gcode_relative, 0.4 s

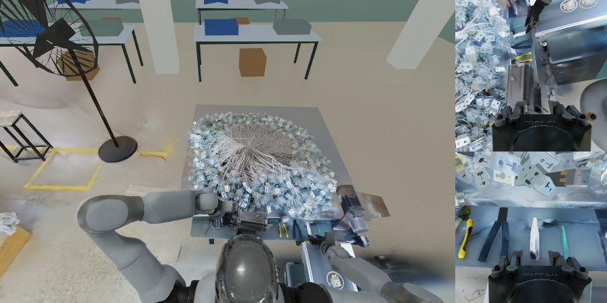R 413 -479 1, 66 0 -75, 1 -100 1, 45. L 347 -11 305, 17 -47 -87, -96 12 -25, 41. Camera -129 46 1280, 69 0 -72, 2 -100 2

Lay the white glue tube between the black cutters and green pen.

T1 G91 G1 X-54.7 Y22.8 Z50.5 A0.5 B0.2 C-0.2 S45.7
T2 G91 G1 X0.0 Y0.0 Z0.0 A0.0 B0.0 C0.0 S41.8
